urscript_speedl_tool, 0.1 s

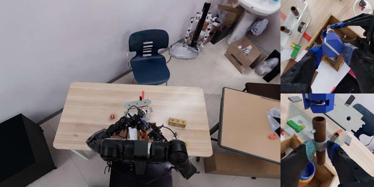R 61 1171 428, -55 18 82, 69 -46 56, 16. L 24 1105 416, 53 79 31, 62 -12 -77, 29. Camera 1324, 1 86 50, 100 -1 0

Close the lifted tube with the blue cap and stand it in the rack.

speedl(in_tool([0.000, 0.000, 0.000, 0.00, 0.00, 0.00]), a=5) # right
rq_move(249) # right
speedl(in_tool([-0.014, -0.008, 0.025, 0.04, -0.04, -0.14]), a=5) # left
rq_move(214) # left
